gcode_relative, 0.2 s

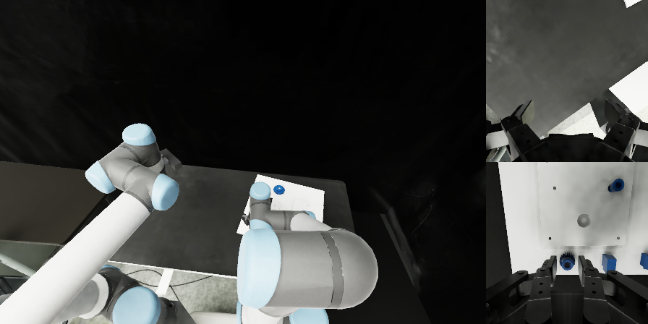R 360 -109 42, 0 -1 -100, -27 -96 0, 27. L 336 247 307, 3 0 -100, -68 -74 -2, 85. Camera -127 -43 964, 70 1 -71, 3 -100 3

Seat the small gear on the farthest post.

T1 G91 G1 X0.1 Y0.6 Z-0.9 A0.0 B0.0 C0.0 S27.5
